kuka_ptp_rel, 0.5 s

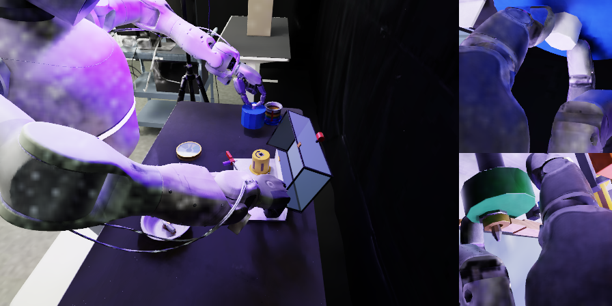R joints 88 -26 -31 67 -77 -17 -2, 553 -39 66, 9 37 -93, -97 -19 -17, 50, tips -54 -62 197, -51 -126 202, -27 -77 97, -7 -80 92, 12 -87 82. L joints 70 -77 1 91 -82 -2 -14, 485 389 122, 16 -29 -94, 87 49 0, 15, tips -45 79 187, -43 110 193, -27 81 97, -7 82 90, 12 88 79. Camera 516 -567 653, -10 77 -63, 99 13 0

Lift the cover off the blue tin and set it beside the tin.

R: GRIP(52.4)
L: PTP_REL {A1 -2.96, A2 3.61, A3 -1.62, A4 -4.53, A5 -0.50, A6 -4.32, A7 1.57}
L: GRIP(0.0)
